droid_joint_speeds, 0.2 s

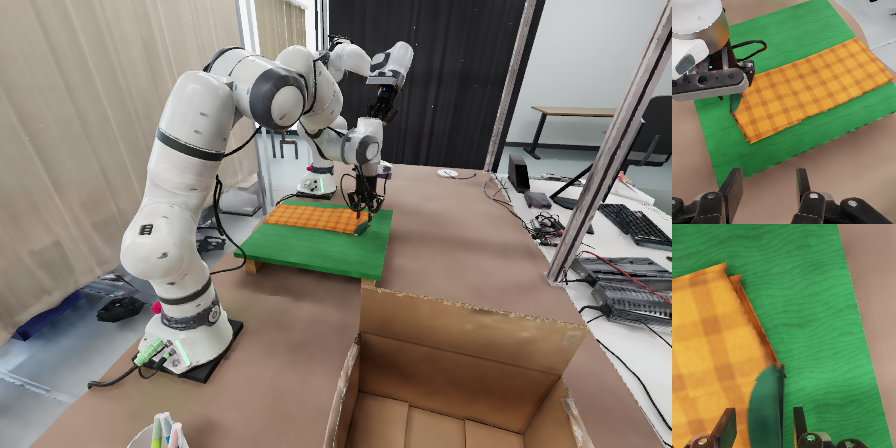R joints 32 28 30 -107 -18 130 -4, 317 20 147, 0 0 -100, 97 -26 0, 44. L joints -71 -46 41 -139 -5 110 78, 302 288 420, -23 -52 -82, -92 40 0, 42. Camera 456 -922 649, -22 84 -49, 97 25 0

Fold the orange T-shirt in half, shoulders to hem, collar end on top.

[-0.01, 0.02, 0.00, 0.00, -0.01, 0.02, -0.02, 0.50, 0.00, 0.03, -0.01, 0.02, 0.01, -0.01, 0.00, 0.53]
